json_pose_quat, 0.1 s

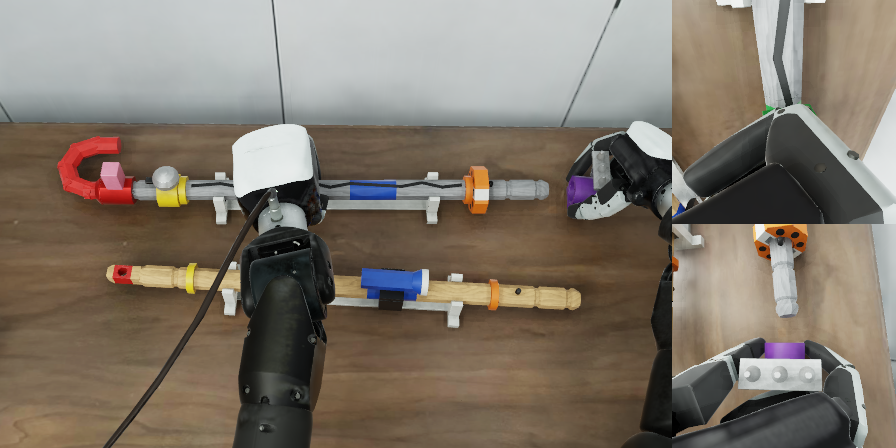R 611 -266 35, -3 48 -88, 99 -8 -8, 35, tips -5 128 181, -7 182 177, -16 123 109, -30 128 112, -51 130 118. L 610 37 33, 14 -32 -94, 99 -3 16, 22, tips 45 142 166, 43 181 163, 39 129 100, 54 130 101, 76 130 103. Camera 150 8 844, 46 0 -89, 1 -100 0
{"right": {"position": [0.611, -0.266, 0.035], "rotation": [0.194, -0.718, -0.650, -0.157], "gripper": 0.035, "thumb": [-0.005, 0.128, 0.181], "index": [-0.007, 0.182, 0.177], "middle": [-0.016, 0.123, 0.109], "ring": [-0.030, 0.128, 0.112], "little": [-0.051, 0.130, 0.118]}, "left": {"position": [0.610, 0.037, 0.033], "rotation": [0.167, 0.714, 0.677, -0.062], "gripper": 0.022, "thumb": [0.045, 0.142, 0.166], "index": [0.043, 0.181, 0.163], "middle": [0.039, 0.129, 0.100], "ring": [0.054, 0.130, 0.101], "little": [0.076, 0.130, 0.103]}}

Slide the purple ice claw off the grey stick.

{"right": {"position": [0.610, -0.266, 0.035], "rotation": [0.194, -0.718, -0.650, -0.156], "gripper": 0.000, "index": [-0.007, 0.181, 0.177], "middle": [-0.016, 0.124, 0.109]}, "left": {"position": [0.609, 0.034, 0.032], "rotation": [0.168, 0.717, 0.674, -0.066], "gripper": 0.000, "thumb": [0.045, 0.142, 0.167]}}
